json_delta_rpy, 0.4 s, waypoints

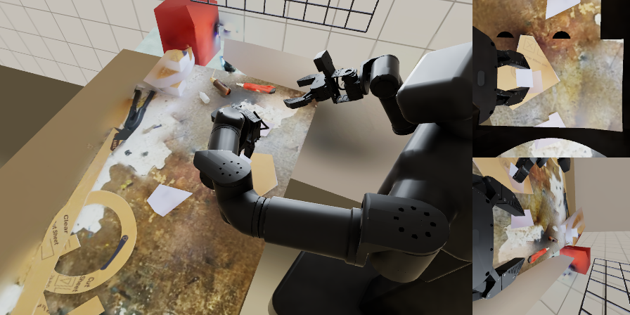R 477 -243 155, 79 9 -60, 13 -99 2, 108. L 475 34 37, 0 0 -100, -5 -100 0, 53. Camera 106 524 942, 36 -44 -82, -78 -63 0

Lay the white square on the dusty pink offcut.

{"left": {"position": {"x": 9.5, "y": -10.1, "z": -17.1}, "rotation": {"roll": 0.1, "pitch": 0.0, "yaw": 10.0}, "grip": 0.36}}
